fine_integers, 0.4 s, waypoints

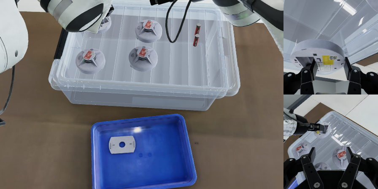R 651 11 355, 29 75 -59, 74 -57 -36, 70. L 674 244 222, 41 29 -87, -57 82 1, 54. Camera 1 13 910, 50 4 -87, 7 -100 -1
65116,1126,35530,-21666,-8471,-8008,7003,67409,24382,22175,-7848,25159,2182,5378

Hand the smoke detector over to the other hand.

60759,-1902,35839,-21707,-5290,-6147,6982,67409,24382,22175,-7848,25159,2182,1364
